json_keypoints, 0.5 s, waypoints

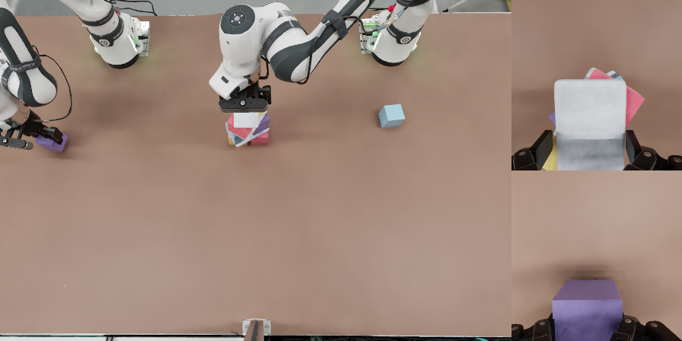R 390 -704 47, 0 -1 -100, -17 -99 1, 54. L 360 -21 200, -1 0 -100, 0 -100 0, 78. Camera 856 27 1053, -33 -2 -94, 0 100 -2
{"right": {"points": [390.2, -703.0, 167.5, 395.9, -667.3, 47.2, 383.5, -740.5, 47.8]}, "left": {"points": [361.2, -20.9, 320.0, 359.9, -69.5, 199.8, 359.5, 28.4, 200.1]}}

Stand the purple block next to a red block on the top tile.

{"right": {"points": [384.7, -636.7, 242.7, 387.6, -619.9, 122.7, 381.7, -652.5, 122.6]}, "left": {"points": [361.8, -20.5, 330.8, 361.2, -73.2, 210.7, 360.5, 32.8, 210.9]}}
